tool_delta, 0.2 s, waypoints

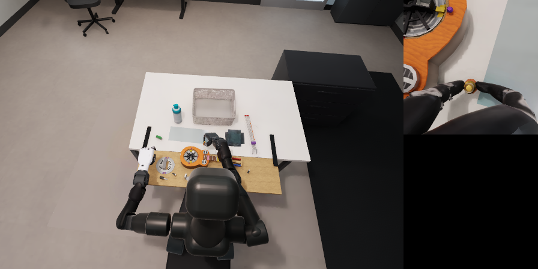R 40 1229 672, -50 86 -9, -20 -1 98, 12, tips -16 98 166, -15 137 176, -33 104 137, -39 104 115, -53 104 115. L -271 1108 530, 46 75 47, 8 -57 82, 27, tips 42 108 148, 41 162 146, 50 116 106, 63 116 91, 86 113 82. Camera 1286, 2 86 52, 100 -2 0

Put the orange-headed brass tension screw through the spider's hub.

R500500500500500500488i500500500 L500500500500500500505t500501500i500500500l500500500
